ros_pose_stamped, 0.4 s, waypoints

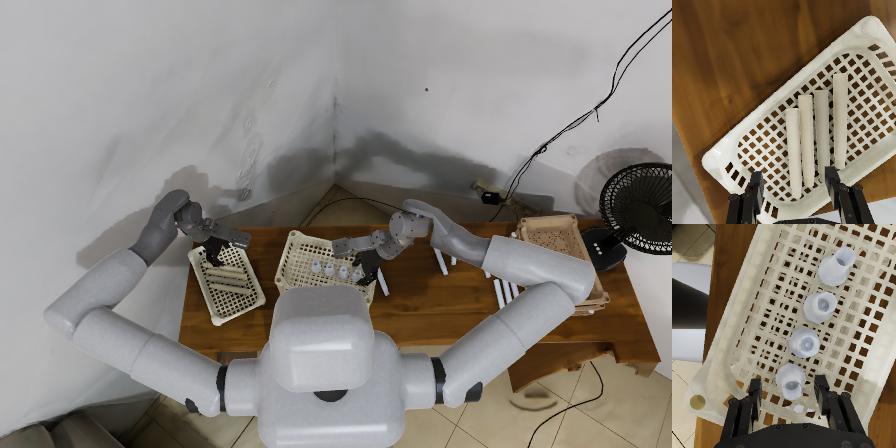R 304 -84 211, -8 41 -91, 99 17 -1, 48. L 408 314 121, -3 -17 -98, -98 19 0, 55. Camera -84 2 1246, 46 -3 -89, -3 -100 1
right_pose: {position: {x: 0.3040, y: -0.0838, z: 0.2105}, orientation: {x: -0.632, y: -0.745, z: -0.133, w: 0.167}}
right_gripper: {position: 0.0479}
left_pose: {position: {x: 0.4078, y: 0.3142, z: 0.1212}, orientation: {x: 0.633, y: -0.769, z: 0.056, w: 0.067}}
left_gripper: {position: 0.0548}

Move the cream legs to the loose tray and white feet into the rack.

right_pose: {position: {x: 0.3047, y: -0.0872, z: 0.2685}, orientation: {x: -0.634, y: -0.744, z: -0.140, w: 0.161}}
right_gripper: {position: 0.0480}
left_pose: {position: {x: 0.4078, y: 0.3144, z: 0.1210}, orientation: {x: 0.633, y: -0.769, z: 0.056, w: 0.067}}
left_gripper: {position: 0.0557}
